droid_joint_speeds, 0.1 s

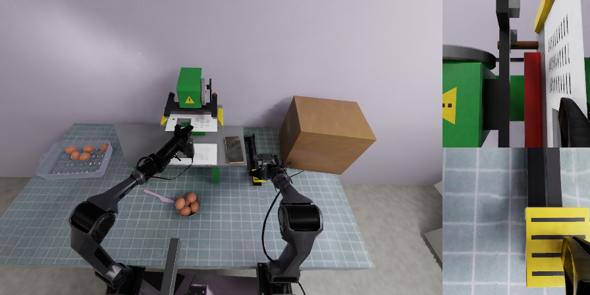R joints 0 98 -61 6 27 -5, 416 -288 86, 47 1 -88, 2 -100 0, 0. L joints -28 102 -80 12 -18 83, 512 53 304, 87 -49 -1, -1 0 -100, 2. Camera -69 -65 893, 63 -2 -78, 0 -100 3

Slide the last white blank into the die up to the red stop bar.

[0.00, 0.00, 0.00, 0.00, 0.00, 0.00, 1.00, 0.06, 0.13, -0.22, 0.24, 0.07, -0.24, 1.00]
